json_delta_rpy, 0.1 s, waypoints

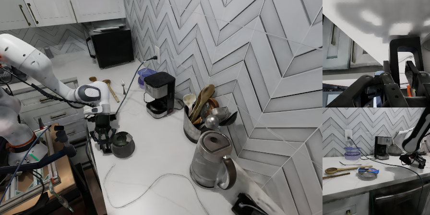R 363 -347 49, -32 -70 -64, 91 -42 1, 23. Camera 332 -927 745, 42 63 -65, 83 -56 0

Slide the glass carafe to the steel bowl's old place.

{"arm": {"position": {"x": -1.8, "y": 1.6, "z": -3.7}, "rotation": {"roll": 0.3, "pitch": 0.8, "yaw": -0.1}, "grip": 0.29}}
